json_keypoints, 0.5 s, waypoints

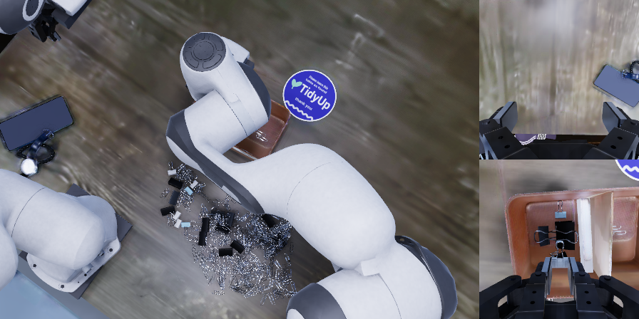R 379 205 132, 2 -2 -100, 5 -100 2, 17. L 325 488 327, -2 2 -100, -100 -1 2, 85. Camera 156 -9 1252, 14 10 -99, 57 -82 0
{"right": {"points": [377.5, 207.2, 252.2, 378.5, 223.6, 131.9, 380.5, 186.7, 132.5]}, "left": {"points": [326.8, 485.2, 447.1, 272.4, 487.0, 327.9, 377.3, 488.5, 326.3]}}

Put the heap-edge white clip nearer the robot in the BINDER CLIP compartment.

{"right": {"points": [424.4, 206.0, 207.3, 423.0, 215.9, 87.3, 425.0, 196.0, 87.3]}, "left": {"points": [326.9, 485.2, 447.1, 272.5, 486.9, 327.9, 377.4, 488.4, 326.3]}}
